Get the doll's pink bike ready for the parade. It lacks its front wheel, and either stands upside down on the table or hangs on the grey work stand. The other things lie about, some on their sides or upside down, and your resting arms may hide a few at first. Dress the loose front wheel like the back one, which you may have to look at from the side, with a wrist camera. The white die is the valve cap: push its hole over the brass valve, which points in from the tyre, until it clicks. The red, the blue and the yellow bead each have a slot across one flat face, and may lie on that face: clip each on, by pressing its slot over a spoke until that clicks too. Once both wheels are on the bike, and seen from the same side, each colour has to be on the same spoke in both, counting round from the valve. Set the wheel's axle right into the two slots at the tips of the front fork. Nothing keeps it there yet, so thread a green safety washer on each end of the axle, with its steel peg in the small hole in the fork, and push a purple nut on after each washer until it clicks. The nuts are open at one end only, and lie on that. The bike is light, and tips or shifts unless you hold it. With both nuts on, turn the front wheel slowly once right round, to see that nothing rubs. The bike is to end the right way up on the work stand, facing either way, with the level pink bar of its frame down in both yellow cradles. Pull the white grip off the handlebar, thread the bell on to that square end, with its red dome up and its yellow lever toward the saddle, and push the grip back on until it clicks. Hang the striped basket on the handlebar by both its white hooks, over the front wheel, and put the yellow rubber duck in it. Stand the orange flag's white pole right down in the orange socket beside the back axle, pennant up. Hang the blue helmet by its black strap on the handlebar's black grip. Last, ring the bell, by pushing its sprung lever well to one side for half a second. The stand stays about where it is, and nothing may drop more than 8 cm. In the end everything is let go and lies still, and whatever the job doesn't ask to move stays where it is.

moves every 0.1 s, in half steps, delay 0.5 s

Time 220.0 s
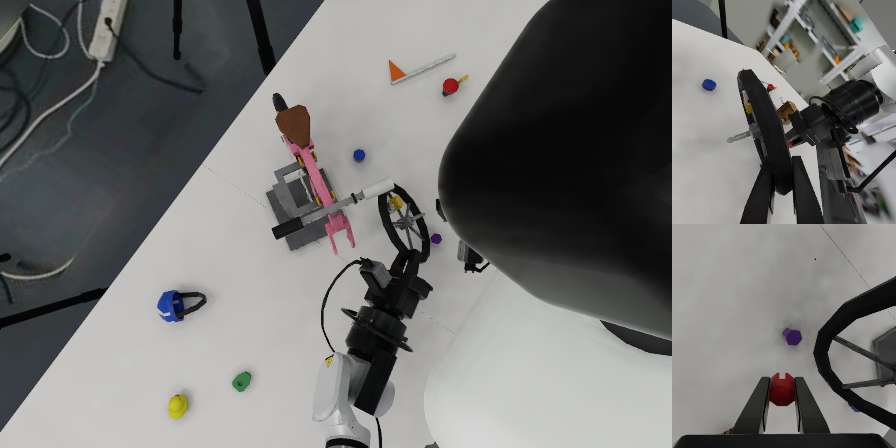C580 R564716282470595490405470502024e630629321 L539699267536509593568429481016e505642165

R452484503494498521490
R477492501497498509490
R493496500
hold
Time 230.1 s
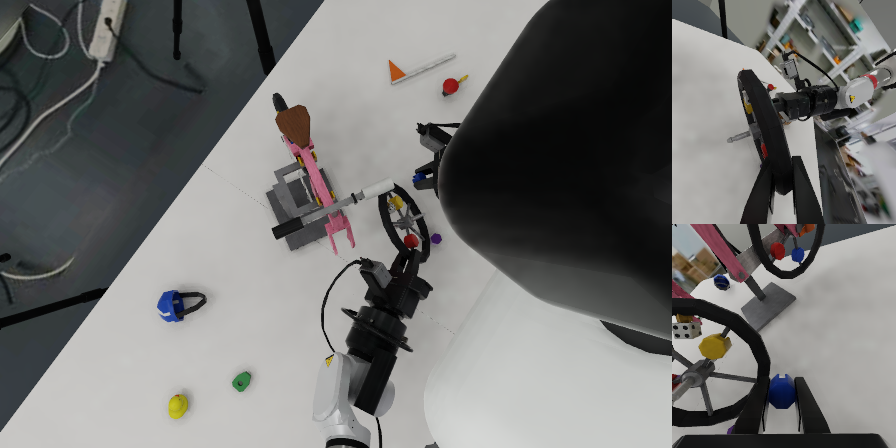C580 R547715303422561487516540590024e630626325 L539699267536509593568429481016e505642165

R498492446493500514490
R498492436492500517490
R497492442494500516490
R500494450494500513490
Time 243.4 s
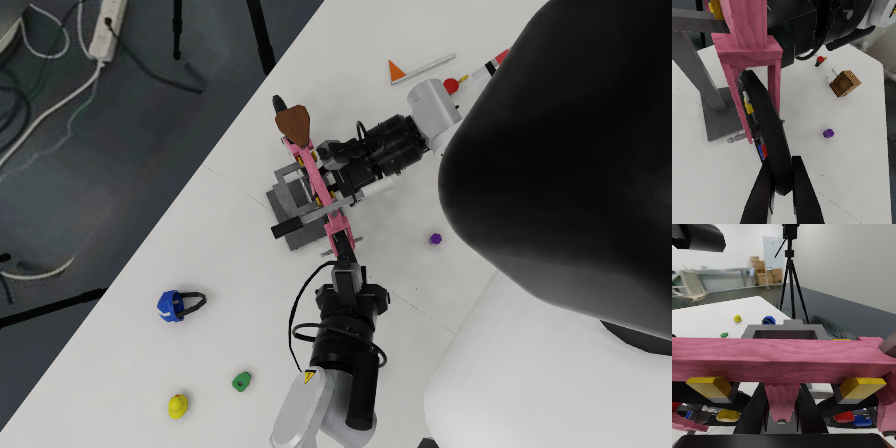C580 R494690294414534461459501591022e595632338 L513695258516552584596473499016e483621159

L501496502
L501496504
L501498504
L501498504
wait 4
L500500500501498497490
hold
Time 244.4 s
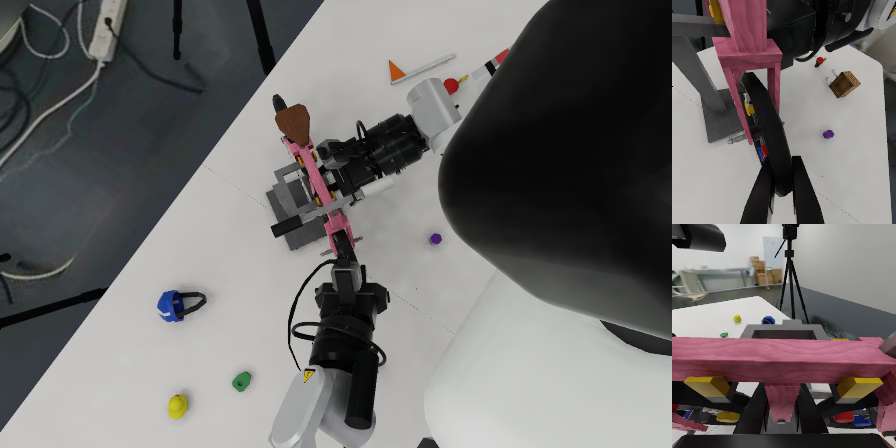C580 R494690294414534462459500591022e595632338 L513695259516552584596473498016e482621159

L500500500502498496490
L500500500504498495490
hold
L499500498501498494490
L499498498
L499496498
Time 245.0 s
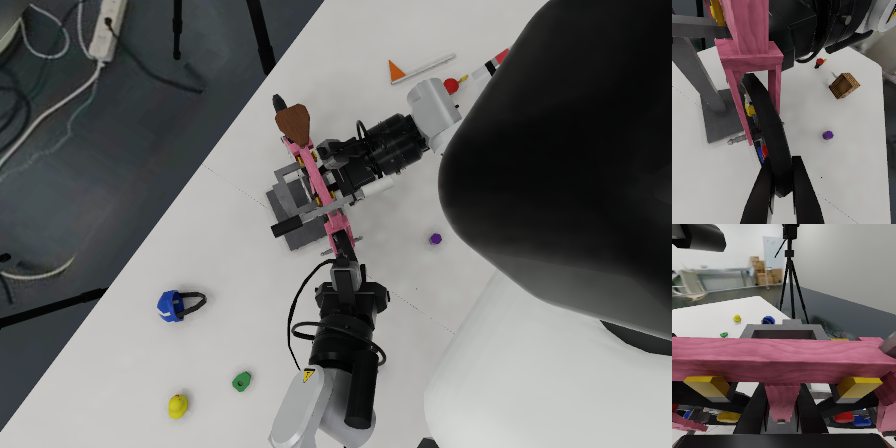C580 R494690294414534462459500591022e595632338 L513695259516551584596471499016e483621159

hold
hold
hold
hold
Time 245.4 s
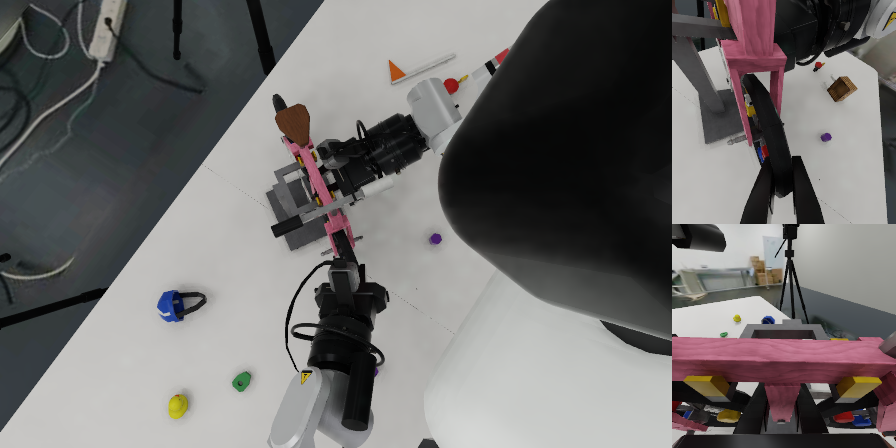C580 R494690294414534462459500591022e595632338 L513695259517549585595469499016e483621158

L498500501
hold
L497500502
L496500505
L497502502
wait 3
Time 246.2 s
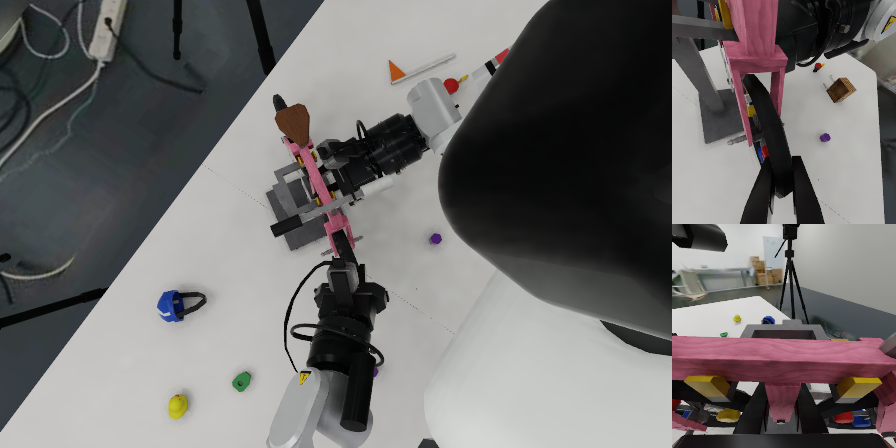C580 R494690294414534462459500591022e595632338 L513694259517549585595468500016e483621158

L498508501
L497512499
L497514499
L498518497
L497514495
L497508495
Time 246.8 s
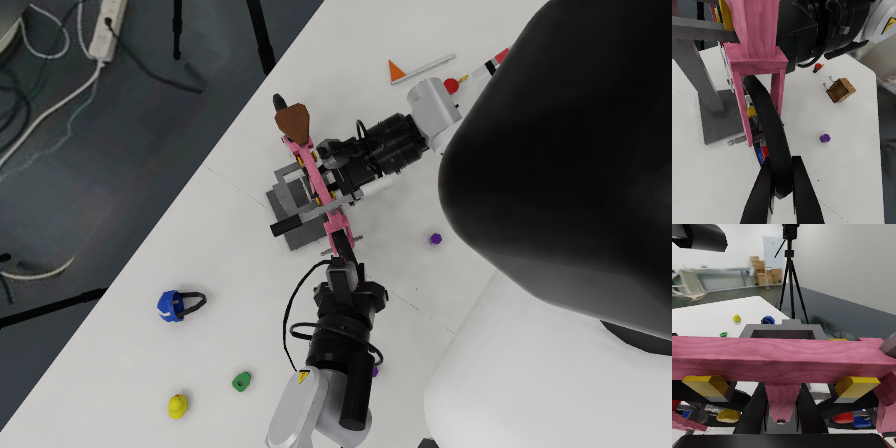C580 R494690295414534462459500591022e595632338 L512694260517549585595468499016e483621158

L498504497
L498506497
L497506495
L496504498
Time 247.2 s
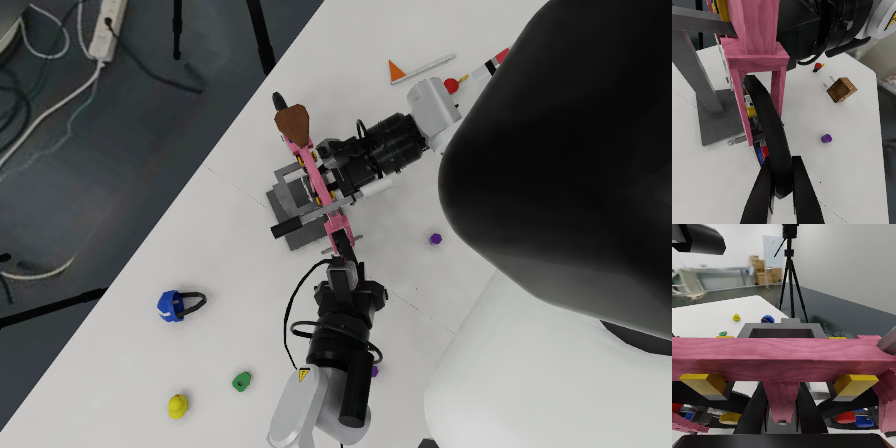C580 R494690295414535462459500591022e595632338 L513696260518549586595468499016e484622159

L496504498
L496502498
L496502498
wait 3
L500500500
L501500502499498503490
L501498502
L501496502
L501494502
L501490502
L501488502
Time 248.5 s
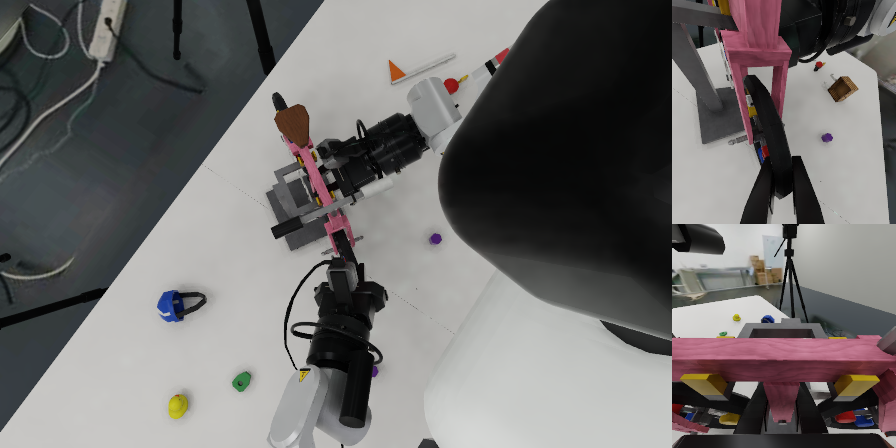C580 R494690295414535462459500591022e595632338 L513697260517549585595468499016e484622159

L502488503
L502486503
L502484503
L502488503
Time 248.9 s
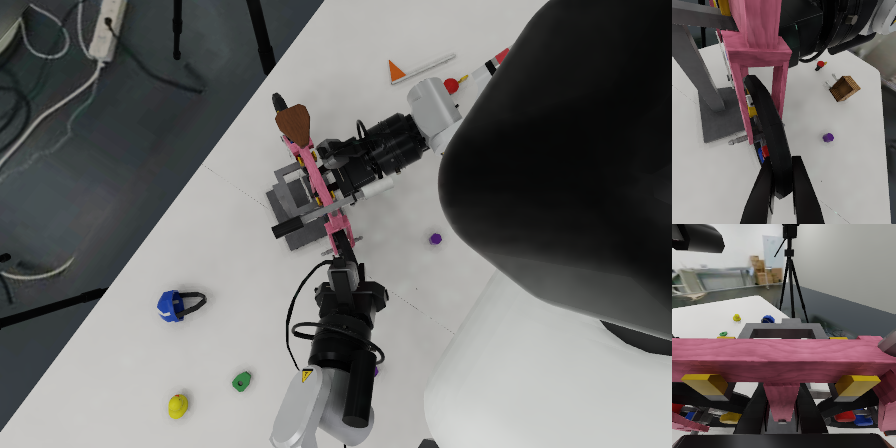C580 R494690295414535462459500591022e595632338 L513696259516550585595469500016e484622158

L503492505
L505494504
L505494504
L505494504
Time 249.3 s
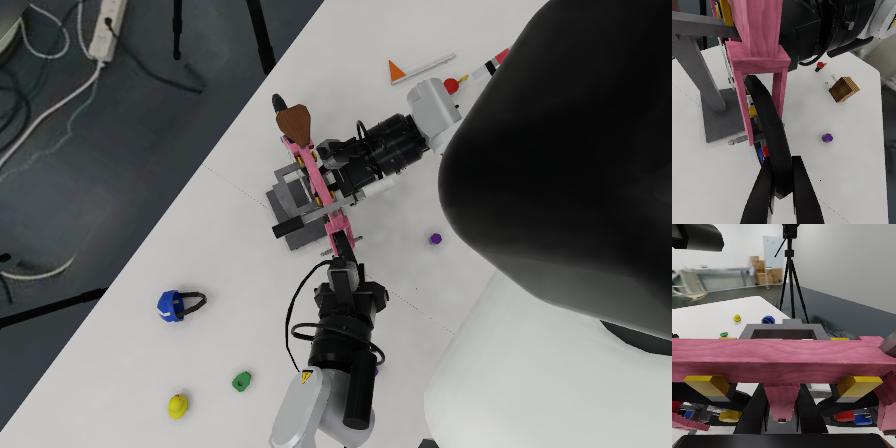C580 R494690294414534462459500591022e595632338 L512695259515550585595469501016e484621158

L505494504
L503494505
L503496505
R498500501500500500514 L505496504
R498500501500500500510 L504496502
R500500500500500500508 L502496503
R498494497
R498496497
hold
